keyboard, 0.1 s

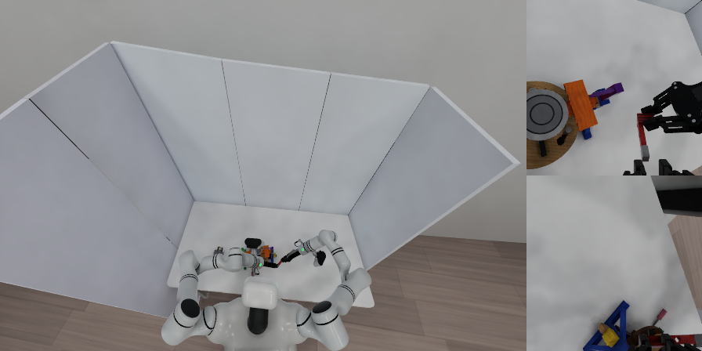R 100 1196 360, -61 79 -8, -52 -48 -71, 20. L 32 1145 311, 52 84 14, 84 -47 -28, 22. Camera 1334, -1 77 63, 100 2 0

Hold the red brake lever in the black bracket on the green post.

R> x20 L> d4 f7 w1
